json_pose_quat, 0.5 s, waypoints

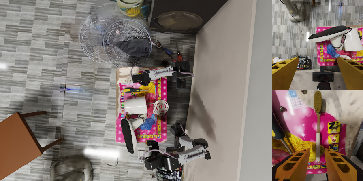R 293 -194 34, 2 0 -100, -11 -99 0, 34. L 274 288 310, 45 1 -90, 1 -100 -1, 94. Camera 357 -47 1529, 0 -4 -100, -100 -4 0
{"right": {"position": [0.293, -0.194, 0.034], "rotation": [0.001, -0.999, 0.053, -0.008], "gripper": 0.034}, "left": {"position": [0.274, 0.288, 0.310], "rotation": [0.005, -0.973, -0.006, -0.229], "gripper": 0.094}}

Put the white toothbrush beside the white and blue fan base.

{"right": {"position": [0.290, -0.196, 0.009], "rotation": [0.000, -0.998, 0.064, 0.000]}}
